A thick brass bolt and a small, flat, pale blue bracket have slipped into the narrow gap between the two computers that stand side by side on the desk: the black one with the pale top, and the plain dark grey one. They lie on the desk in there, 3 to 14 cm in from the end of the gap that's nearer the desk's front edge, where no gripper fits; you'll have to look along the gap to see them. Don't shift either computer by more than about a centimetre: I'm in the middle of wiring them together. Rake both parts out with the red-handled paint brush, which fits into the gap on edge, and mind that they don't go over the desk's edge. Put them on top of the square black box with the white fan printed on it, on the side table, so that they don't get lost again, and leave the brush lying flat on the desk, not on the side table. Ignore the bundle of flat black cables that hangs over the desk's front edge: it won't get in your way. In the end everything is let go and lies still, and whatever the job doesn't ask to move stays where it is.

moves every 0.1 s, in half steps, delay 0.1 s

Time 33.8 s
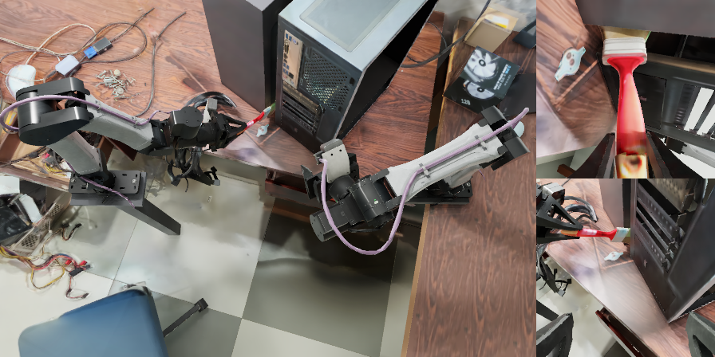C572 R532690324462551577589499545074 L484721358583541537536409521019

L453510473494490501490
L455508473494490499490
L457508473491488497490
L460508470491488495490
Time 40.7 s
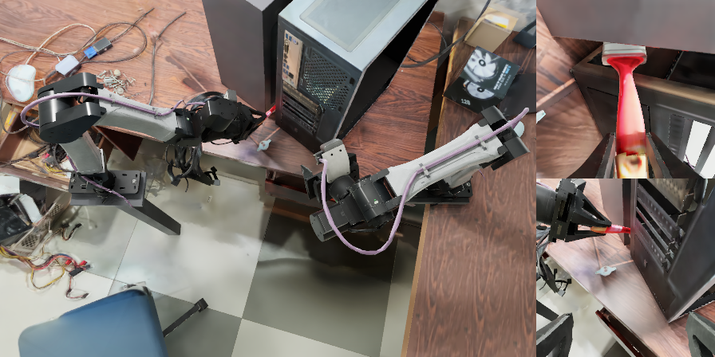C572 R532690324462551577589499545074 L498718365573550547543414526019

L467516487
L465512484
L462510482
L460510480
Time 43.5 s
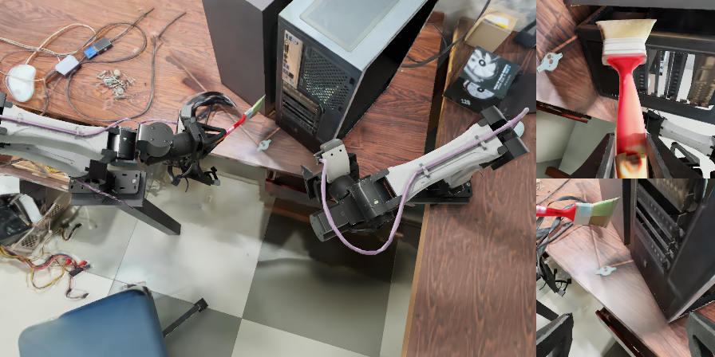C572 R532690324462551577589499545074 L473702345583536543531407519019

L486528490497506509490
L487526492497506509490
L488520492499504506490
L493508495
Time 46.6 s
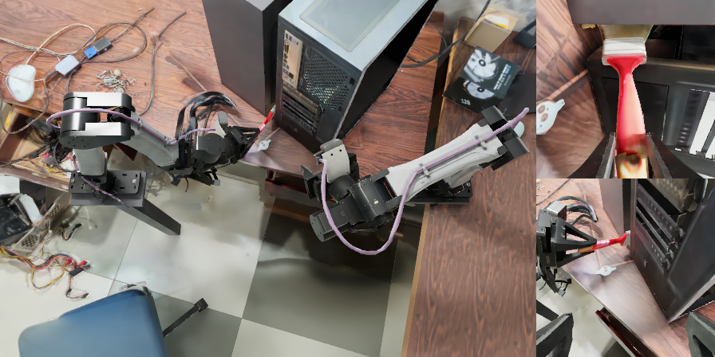C572 R532690324462551577589499545074 L494725357574532559527405518019

L508498511501496496490
L508498511501496496490
L508498509
L505496505
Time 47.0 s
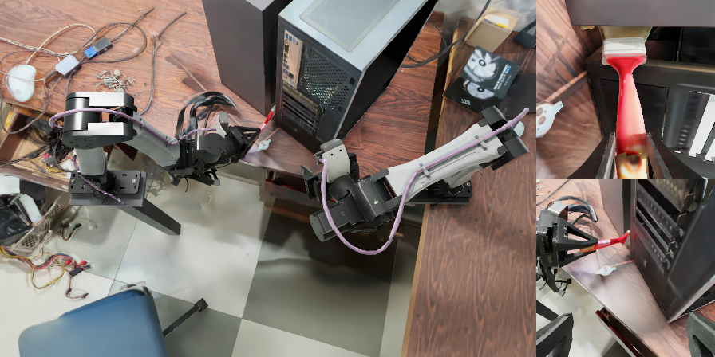C572 R532690324462551577589499545074 L495725358574531560525405518019

L503496504
hold
hold
hold
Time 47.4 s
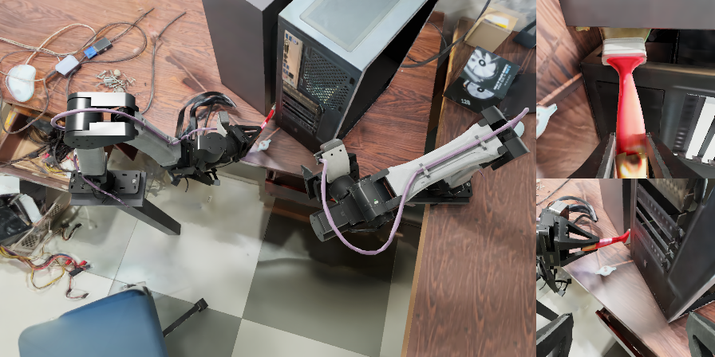C572 R532690324462551577589499545074 L495724358574530560524405517019

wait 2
L498504498
L493508497
L489508494
L482510489500498502490
L477512484501498506490
L473514482501498508490
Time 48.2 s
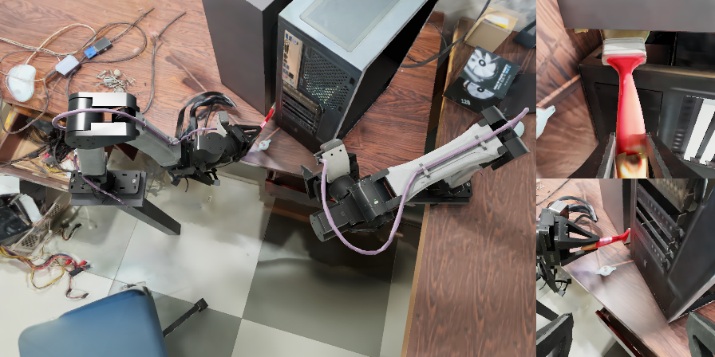C572 R532690324462551577589499545074 L494724359573529562524404517019

L472510478501500508490
L472506478501500508490
L470502479499500506490
L470502477499500506490
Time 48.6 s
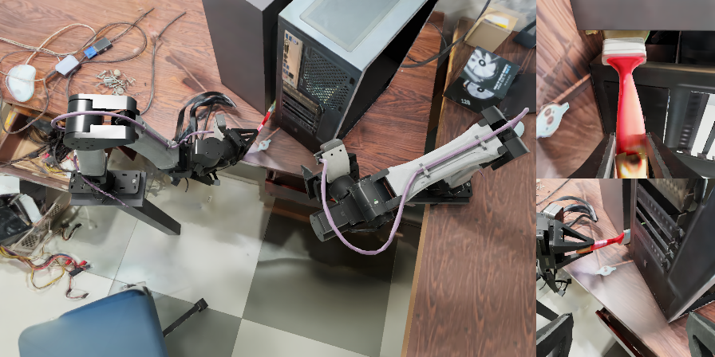C572 R532690324462551577589499545074 L492726356573530562526405516019

L468502477
L468502477
L468502477
L468502477499498504490
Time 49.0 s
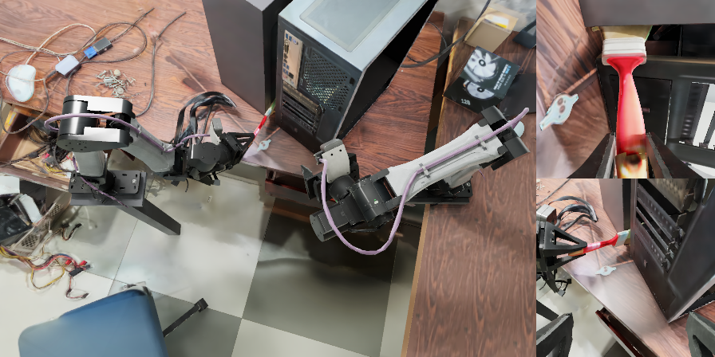C572 R532690324462551577589499545074 L490726353573531562527405515019

L465502475
L465500475
L463502474497498505490
L463502476495496505490
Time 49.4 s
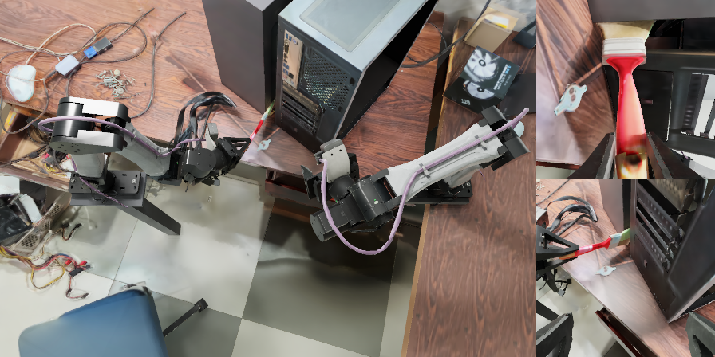C572 R532690324462551577589499545074 L487726349572531562528405514019

L461502474495498507490
L459502474495500509490
L462486480494504511490
L465472486494508511490
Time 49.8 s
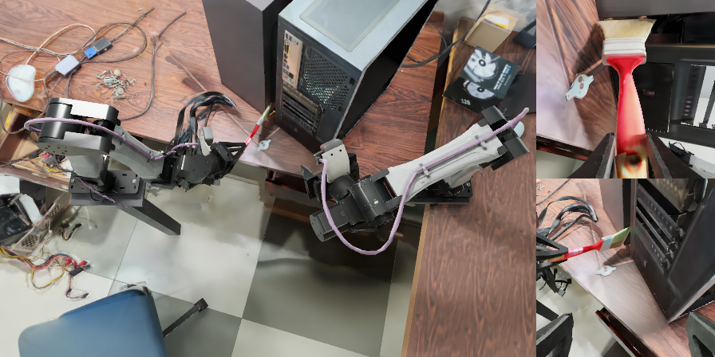C572 R532690324462551577589499545074 L483724345572533561530406515019

L458454489491516510490
L447454487489524508490
L440458492489526506490
L441460498492522503490
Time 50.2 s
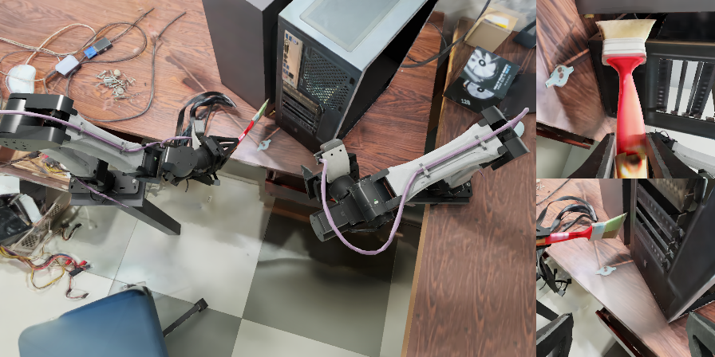C572 R532690324462551577589499545074 L478711345578532555526405517019

L458486493495518507490
L474512488498514512490
L486532486499510516490
L486534488498508514490
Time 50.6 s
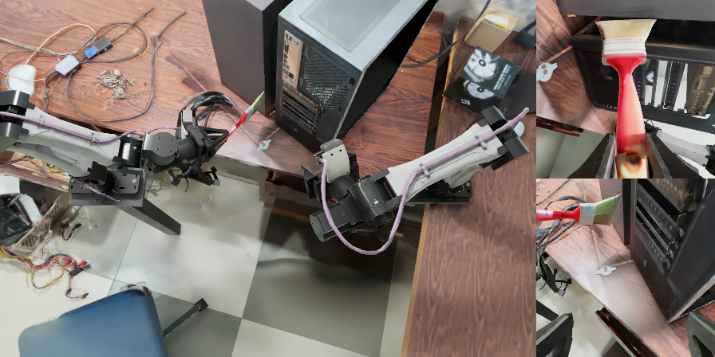C572 R532690324462551577589499545074 L475705346581531551526405517019

L488528490498506511490
L488524490497506509490
L490518491499504506490
L493508495
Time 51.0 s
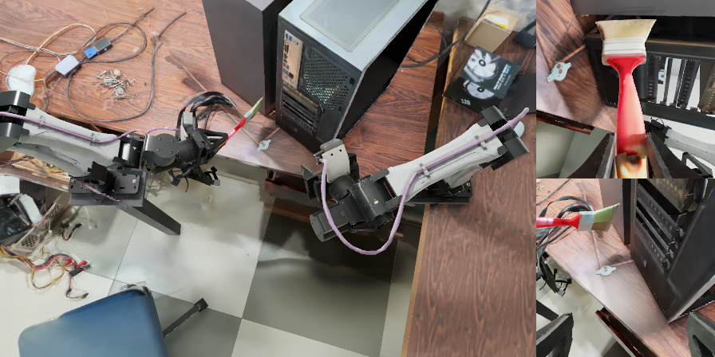C572 R532690324462551577589499545074 L473709345580535549530406517019

L497500496
L500494498
L500494500
L500494500
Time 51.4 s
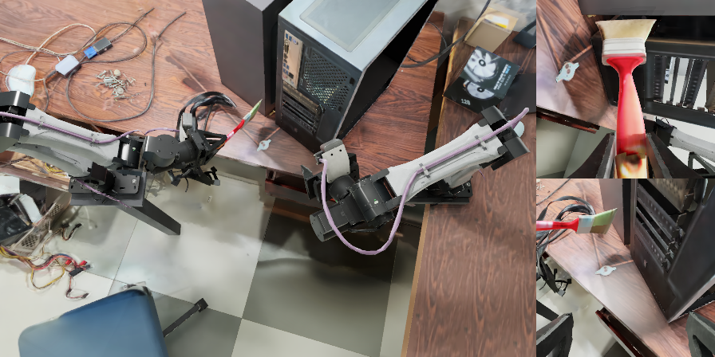C572 R532690324462551577589499545074 L473709345580535549531406517019

hold
hold
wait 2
L521496507501496494490
L544494511502490486490
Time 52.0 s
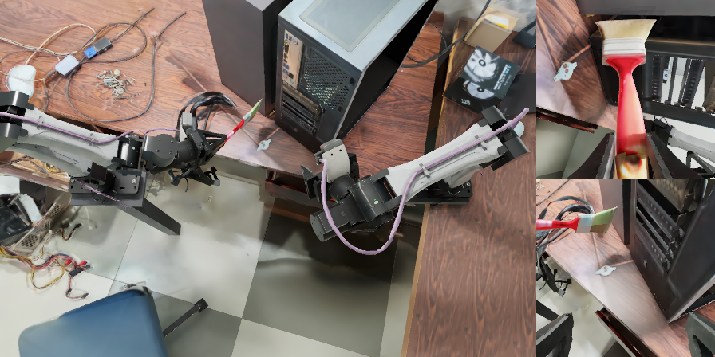C572 R532690324462551577589499545074 L473709345580535549530406517019

L560504518504488485490
L569502525503486483490
L570490533505484481490
L569488539505484481490
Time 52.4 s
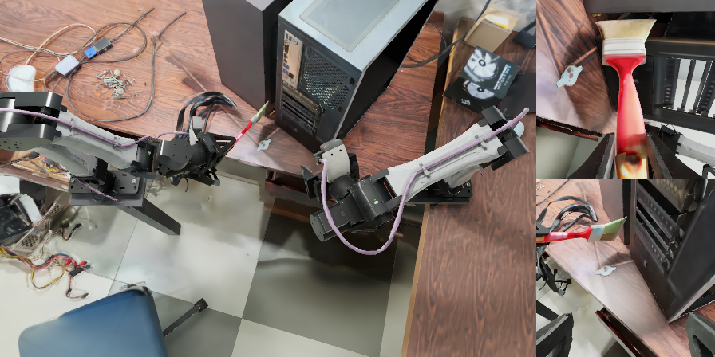C572 R532690324462551577589499545074 L481716346578535552530406517019

L563492546505482483490
L559500547506484485490
L556504545508484487490
L556508545508484487490
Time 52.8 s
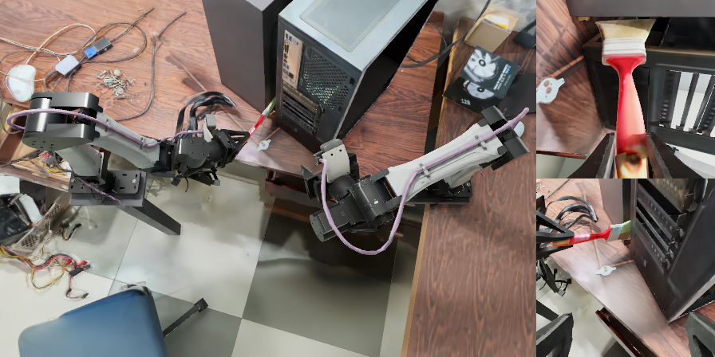C572 R532690324462551577589499545074 L489719352576531558526405517019

L549512536506486487490
L540514530504488489490
L526518522505490491490
L521520517503490493490
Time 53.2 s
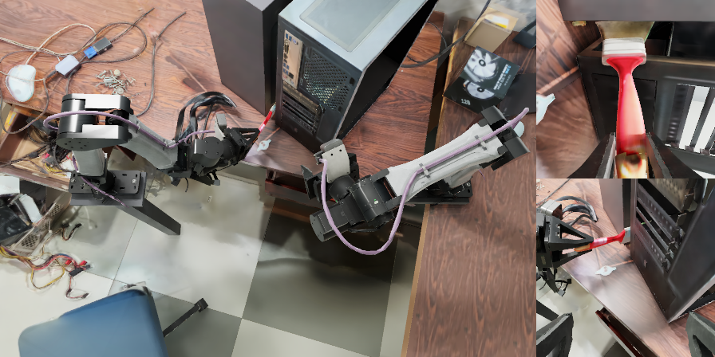C572 R532690324462551577589499545074 L495723356574528562523404516019

L513524514503492495490
L510524511502494498490
L508514509501496496490
L508508509
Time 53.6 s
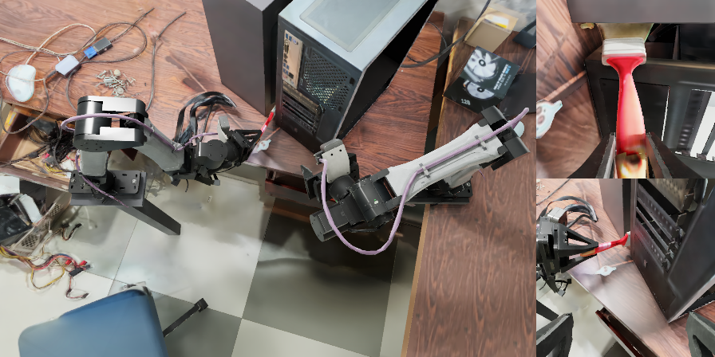C572 R532690324462551577589499545074 L496726356573527563522404516019

L505508507
L505508507
L505508507
L505508507
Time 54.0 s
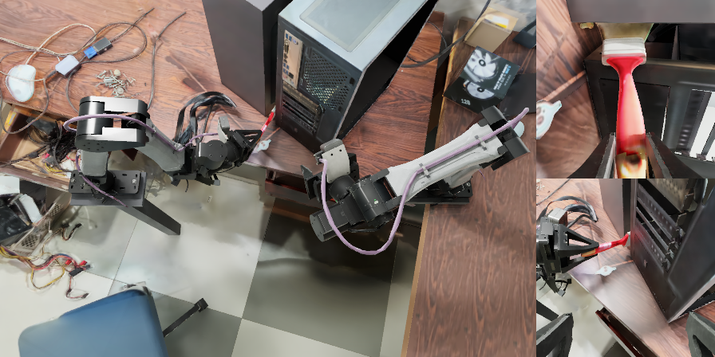C572 R532690324462551577589499545074 L496726357573526563521403516019

L505508507
L503506506
L500506502
L498506500
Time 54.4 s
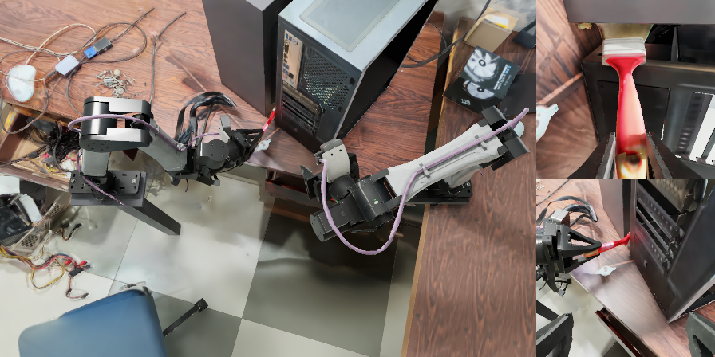C572 R532690324462551577589499545074 L497727357573525564520403516019

L498504500
L498506500
L498504500
L498504500
L498504500
L498504500
L498504500
L498504500
L496506499
L495508497
L491508493
L488510490
L486510486501500504490
L484510487
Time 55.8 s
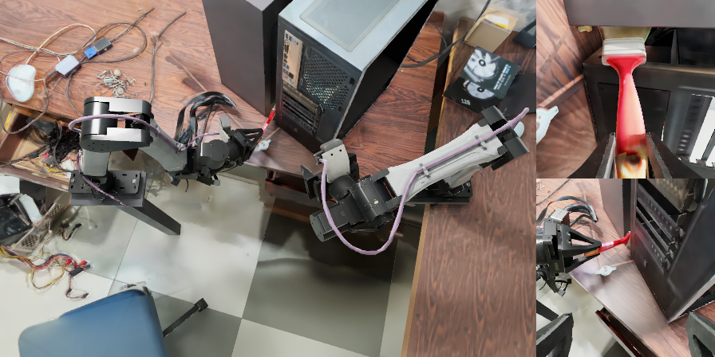C572 R532690324462551577589499545074 L496727358572525565520403516019

L481510485501500506490
L481510483501500508490
L481508481501502508490
L481508481500502510490
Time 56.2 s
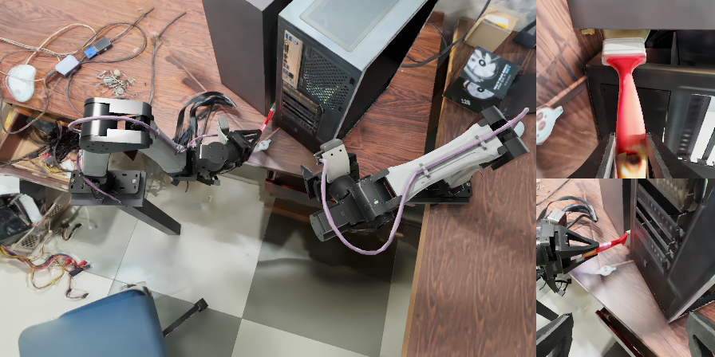C572 R532690324462551577589499545074 L495727357571525566520403515019

L478508479500504510490
L480508479500504512490
L480506479500504510490
L480506479500504510490
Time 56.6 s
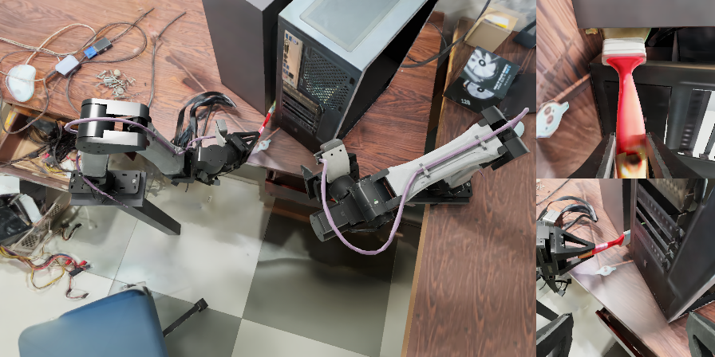C572 R532690324462551577589499545074 L494727355570526566523404514019

L483506481500504510490
L486506486499504508490
L488506488499504506490
L488506490499504506490
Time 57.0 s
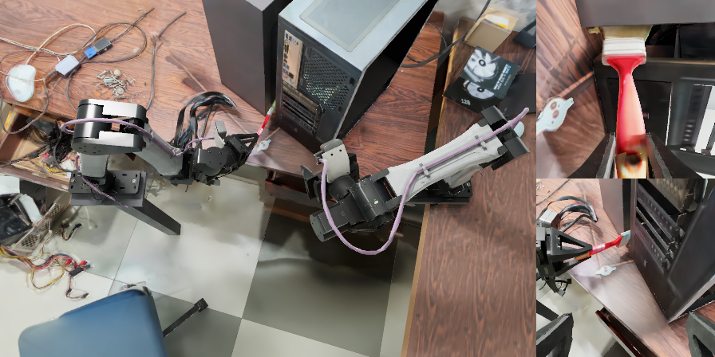C572 R532690324462551577589499545074 L493727354570527566524404514019

L488506490499504506490
L488506490499504506490
L490506491
L495506495
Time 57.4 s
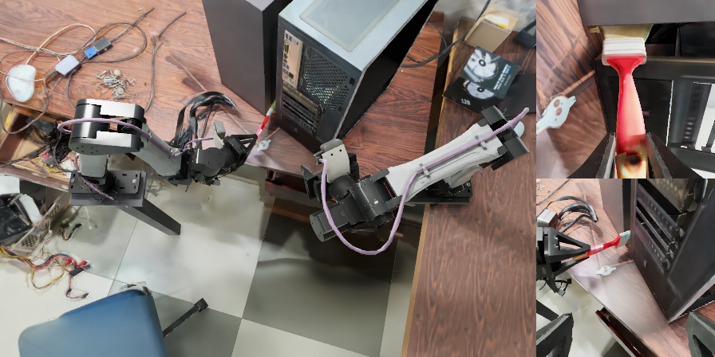C572 R532690324462551577589499545074 L492727353570528566525404513019

L497508496
L498508498
L498506498
L498506498
L498506498
L498506498
L498506498
L500506498
L500504500
L500504500
L500504500
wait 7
L500494500498504502490
L498486498495508505490
L503476504492514503490
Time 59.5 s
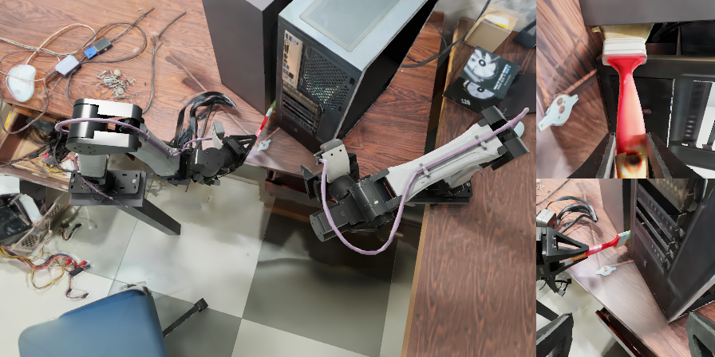C572 R532690324462551577589499545074 L492727353570529565527405513019

L510468509488518502490
L520470523486520498490
L527468530485522496490
L532468535485522494490
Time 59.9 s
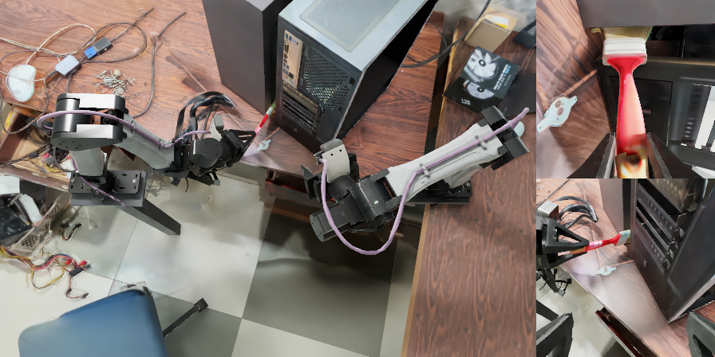C572 R532690324462551577589499545074 L491724356573535558531406518019

L532466533489518494490
L529466526491516493490
L520476513496510490490
L513484504498506490490
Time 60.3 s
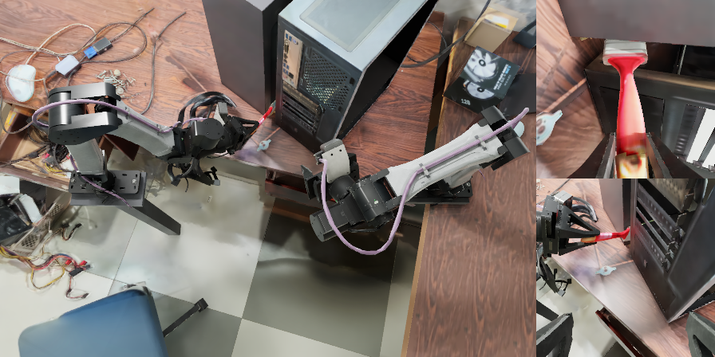C572 R532690324462551577589499545074 L494723362576538553532407521019

L508490497500504490490
L505496493500502490490
L503500491501502492490
L503498493501502494490
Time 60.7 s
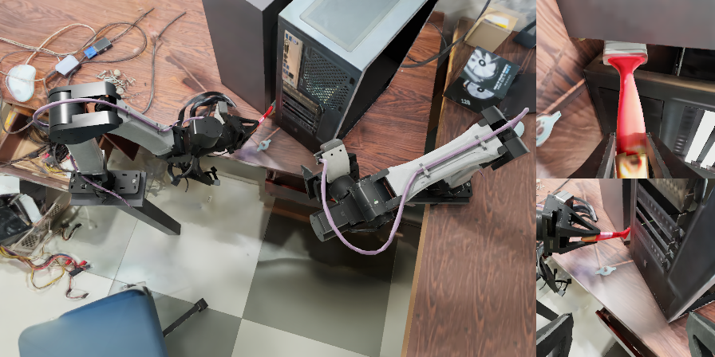C572 R532690324462551577589499545074 L493723362577537552530407521019

L501500494
L498504490
L498506488
L499504492
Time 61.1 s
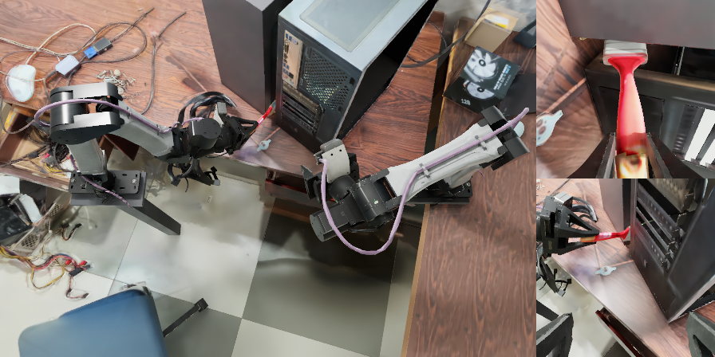C572 R532690324462551577589499545074 L493723361577536552529407521019

L501504494
L501502496
L501502496
L501502496
L501502496
L501502496
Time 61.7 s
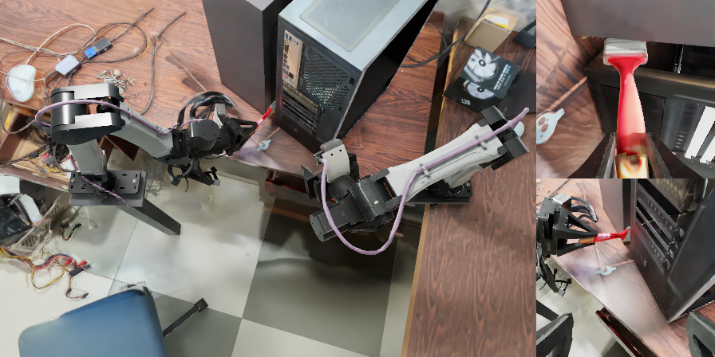C572 R532690324462551577589499545074 L492724361577535553529406520019

L502502498
L502502498
hold
hold
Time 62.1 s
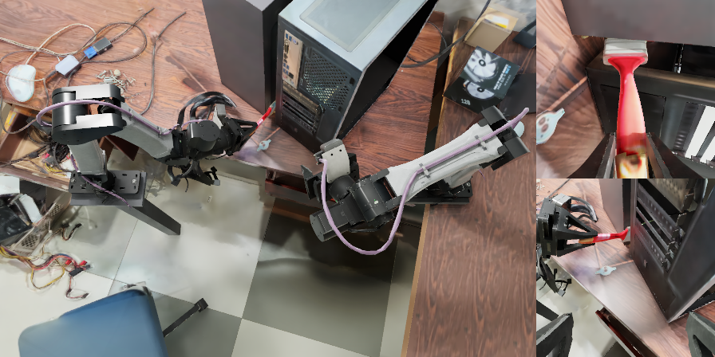C572 R532690324462551577589499545074 L492724361578535553528406520019

hold
L502494500
L502486500
L500488500
L500490500
L502488500
L500488500
L502488500
L502488500
L500488500
L500488502
L502490502
L502494502
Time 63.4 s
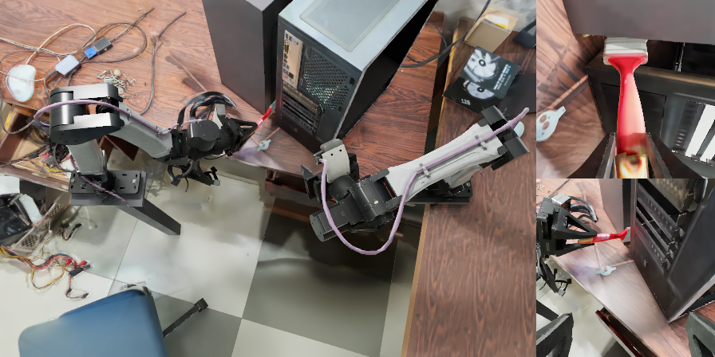C572 R532690324462551577589499545074 L492723360578536552529407521019

L502494502
L503494504
L503494504
L502494502
L504494499
L504494499
L502494502
L502494502
L502494502
L504496497
L503498493
L501498492
L496500490
L492500489
L489500486
L484500487
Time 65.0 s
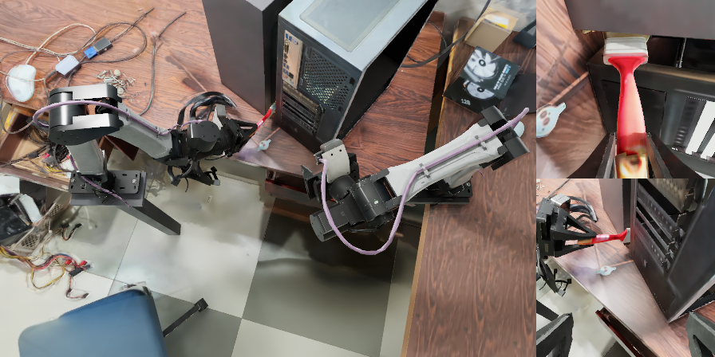C572 R532690324462551577589499545074 L492723359578536551529407521019

L482500489
L480500489502496502490
L480502491
L478502490502494502490
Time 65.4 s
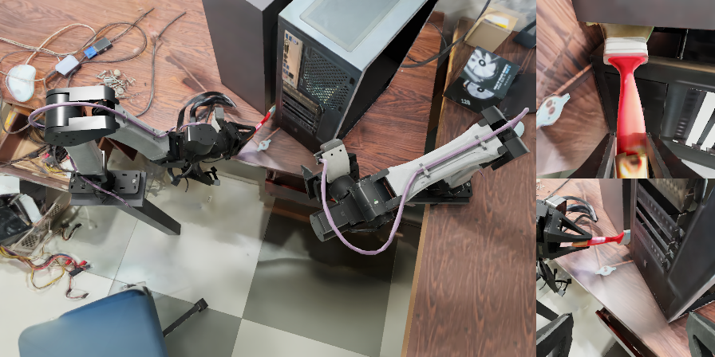C572 R532690324462551577589499545074 L491723356579536550530407521019

L476502492504494501490
L474502492505494503490
L475502494505494503490
L475502494504494501490
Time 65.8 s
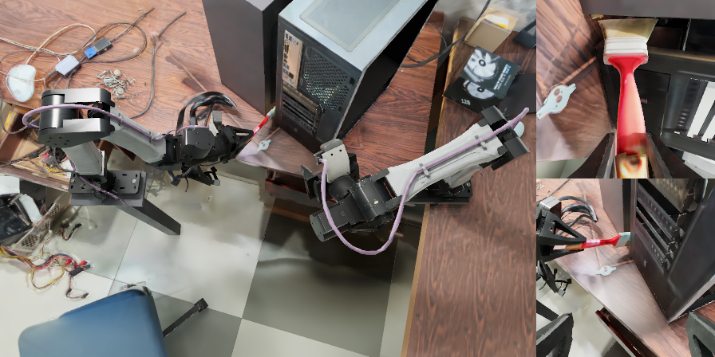C572 R532690324462551577589499545074 L489723354579537549530407521019

L473504494504492501490
L473504494504492501490
L471502495504492501490
L471502495504492501490
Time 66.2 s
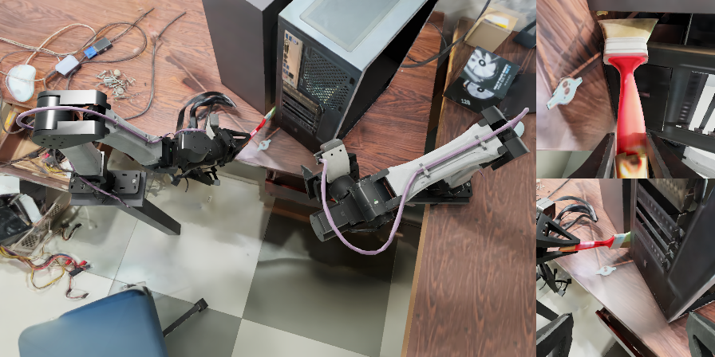C572 R532690324462551577589499545074 L487723351579537550531407521019

L469504495504492501490
L468504493504492501490
L466504492504492499490
L466504490504492501490
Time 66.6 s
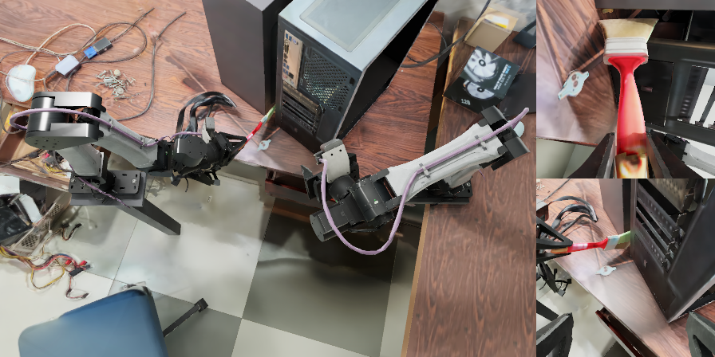C572 R532690324462551577589499545074 L484723348579537550531407521019

L464506490504492501490
L468494493503494504490
L469480497503494504490
L467462499503496504490
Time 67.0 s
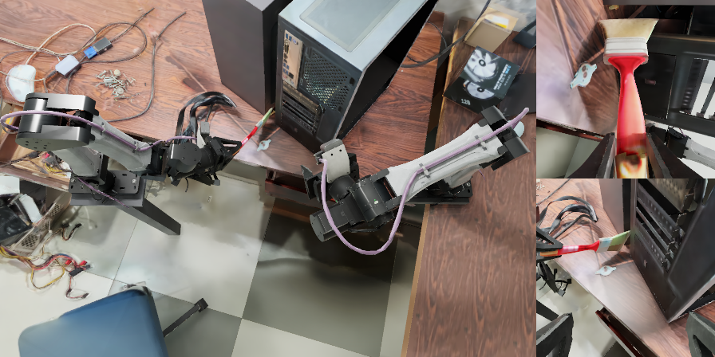C572 R532690324462551577589499545074 L481723345578539549532408521019

L465446498504500501490
L465432500505502495490
L467426499507504491490
L478452502507502493490
